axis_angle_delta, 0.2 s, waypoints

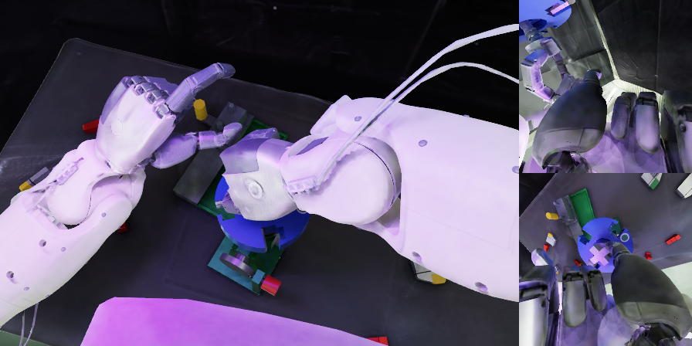R 401 47 248, 46 7 -88, 19 -98 2, 42, tips -48 -68 201, -45 -119 202, -21 -75 99, -2 -79 92, 15 -87 82. L 469 115 330, 64 -76 -12, 39 18 90, 68, tips -56 59 200, -56 140 201, -20 75 102, 0 77 96, 19 83 84. Camera 187 3 796, 38 9 -92, 24 -97 0

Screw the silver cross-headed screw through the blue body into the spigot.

right position: 0.0 0.0 -0.8; rotation: -0.69 -0.24 0.68 0.1; gripper: 0.0; little: 0.0 0.0 0.0
left position: 0.0 0.0 0.1; rotation: 0.86 -0.27 -0.44 0.1; gripper: 7.0; thumb: 0.0 0.0 0.0; index: 0.0 0.0 0.0; middle: 0.0 0.0 0.0; ring: 0.0 0.0 0.0
